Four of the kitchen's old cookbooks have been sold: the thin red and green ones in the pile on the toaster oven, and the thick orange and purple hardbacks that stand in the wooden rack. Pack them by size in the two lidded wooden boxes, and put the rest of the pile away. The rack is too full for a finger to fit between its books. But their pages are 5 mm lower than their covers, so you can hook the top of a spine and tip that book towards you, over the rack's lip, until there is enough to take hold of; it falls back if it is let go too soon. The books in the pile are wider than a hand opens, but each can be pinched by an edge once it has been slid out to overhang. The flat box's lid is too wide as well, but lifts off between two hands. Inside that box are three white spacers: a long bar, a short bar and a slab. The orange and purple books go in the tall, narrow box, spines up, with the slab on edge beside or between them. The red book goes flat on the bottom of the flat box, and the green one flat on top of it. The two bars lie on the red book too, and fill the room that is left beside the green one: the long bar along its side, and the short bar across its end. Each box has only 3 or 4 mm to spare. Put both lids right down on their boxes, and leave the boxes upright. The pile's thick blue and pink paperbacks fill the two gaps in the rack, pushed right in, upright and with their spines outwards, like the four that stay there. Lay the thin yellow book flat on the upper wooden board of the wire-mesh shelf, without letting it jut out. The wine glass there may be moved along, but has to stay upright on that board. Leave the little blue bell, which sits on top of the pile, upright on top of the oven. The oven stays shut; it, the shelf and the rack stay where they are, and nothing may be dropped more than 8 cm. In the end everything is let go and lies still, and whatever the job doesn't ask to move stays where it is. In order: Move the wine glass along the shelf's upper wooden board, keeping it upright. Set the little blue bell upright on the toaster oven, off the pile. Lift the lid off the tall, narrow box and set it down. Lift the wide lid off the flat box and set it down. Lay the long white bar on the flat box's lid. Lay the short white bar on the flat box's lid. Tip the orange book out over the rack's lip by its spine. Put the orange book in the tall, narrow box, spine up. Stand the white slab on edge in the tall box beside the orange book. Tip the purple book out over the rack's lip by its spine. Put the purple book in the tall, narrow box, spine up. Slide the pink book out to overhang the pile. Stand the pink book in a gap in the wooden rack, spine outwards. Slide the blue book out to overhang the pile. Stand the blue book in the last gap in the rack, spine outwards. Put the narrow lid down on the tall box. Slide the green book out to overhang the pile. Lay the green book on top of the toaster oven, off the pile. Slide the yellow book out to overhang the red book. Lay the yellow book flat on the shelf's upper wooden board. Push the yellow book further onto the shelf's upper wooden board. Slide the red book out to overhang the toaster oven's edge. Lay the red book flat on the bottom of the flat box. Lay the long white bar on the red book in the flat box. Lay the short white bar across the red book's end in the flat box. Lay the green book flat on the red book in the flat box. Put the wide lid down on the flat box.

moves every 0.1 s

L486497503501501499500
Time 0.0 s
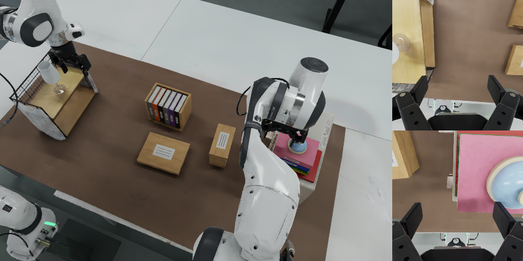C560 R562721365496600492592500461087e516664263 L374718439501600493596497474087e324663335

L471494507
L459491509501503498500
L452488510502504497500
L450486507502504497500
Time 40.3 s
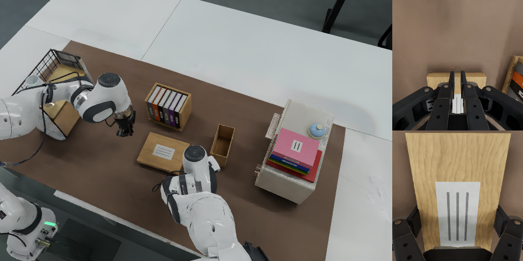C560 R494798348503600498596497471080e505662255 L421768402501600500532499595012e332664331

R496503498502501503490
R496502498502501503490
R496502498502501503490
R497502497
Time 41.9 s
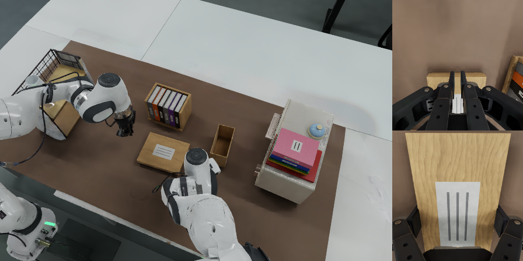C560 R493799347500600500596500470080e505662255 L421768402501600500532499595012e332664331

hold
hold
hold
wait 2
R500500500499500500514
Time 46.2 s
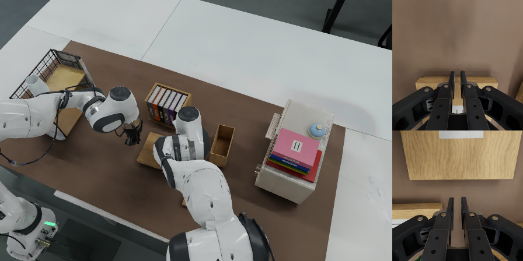C560 R485782378497600500533501594012e504666271 L426783400500600500532500595012e338666337

R504508505500498497500
R504508505500499497500
R503507505
R501506505
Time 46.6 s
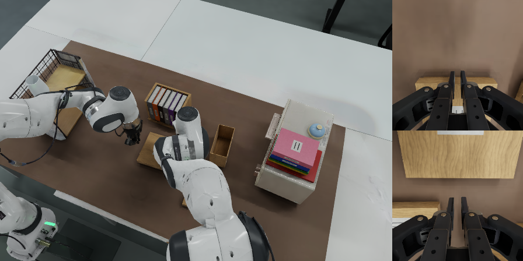C560 R486783379499600500531500595012e504666272 L426783400500600500532500595012e338666337

R500503504
R499501503
hold
hold
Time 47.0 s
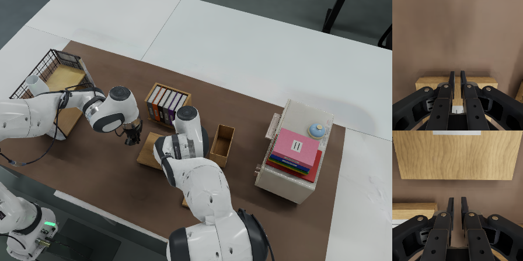C560 R486784380500600500531500595012e504667273 L426783400500600500532500595012e338666337

hold
hold
hold
R501499498
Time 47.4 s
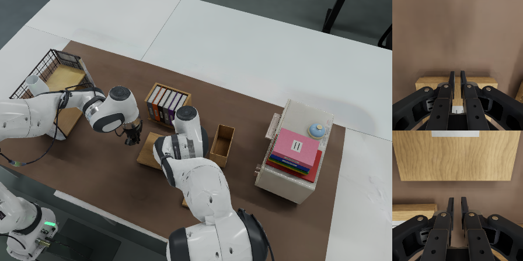C560 R485784380500600500532500595012e503667273 L426783400500600500532500595012e338666337

R501499498
R501499498
R501499498
R500507498 L501507500
R499514498 L501513500
R499519498 L502518499
R499517498 L502518499
R498517500 L503520499
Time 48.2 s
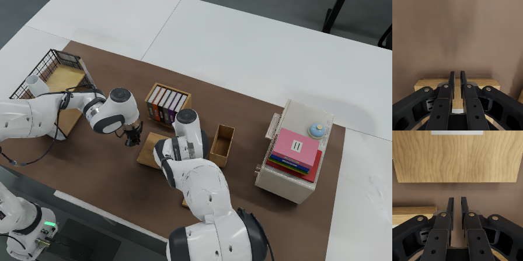C560 R485787379500600501532499595012e503667274 L426786400500600500532500595012e339666338

R498515501 L504519500
R498515501 L504518500
R498515501 L504517500
R498515501 L504517500
